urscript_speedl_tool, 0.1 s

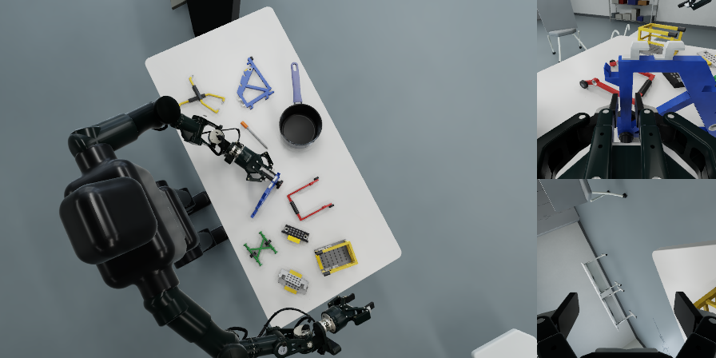R 332 1336 -224, 83 42 38, -51 84 19, 88. L 24 1424 212, 81 26 -53, -55 0 -83, 23. Camera 1512, 0 99 14, 100 0 0

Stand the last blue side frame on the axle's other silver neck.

speedl(in_tool([0.000, 0.000, 0.000, 0.00, 0.00, 0.00]), a=5) # right
rq_move(0) # right
speedl(in_tool([0.044, -0.006, -0.102, 0.00, 0.00, 0.00]), a=5) # left
rq_move(192) # left
